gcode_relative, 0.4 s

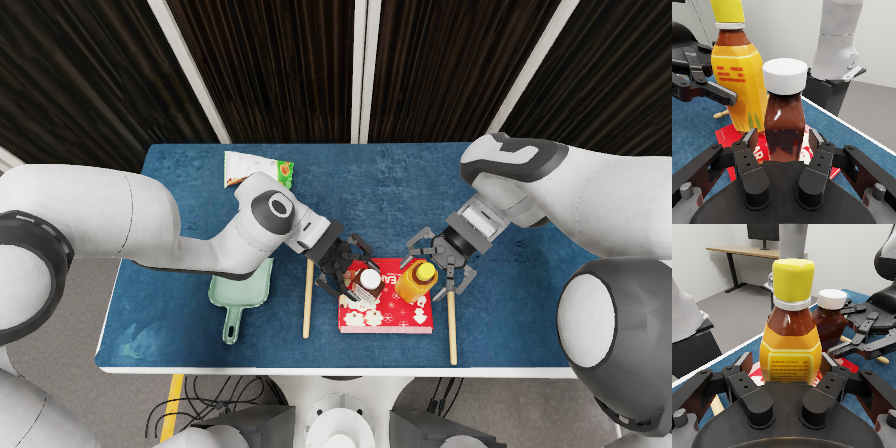R 363 -155 115, -61 64 -47, 71 71 4, 84. L 364 -43 86, -49 -74 -45, -82 57 -6, 66. Camera 167 -2 874, 39 3 -92, 3 -100 -2

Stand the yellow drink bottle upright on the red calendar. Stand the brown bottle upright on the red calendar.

T1 G91 G1 X5.9 Y-5.7 Z5.7 A0.0 B0.0 C0.0 S84.3
T2 G91 G1 X4.8 Y7.5 Z5.4 A0.0 B0.0 C0.0 S65.9
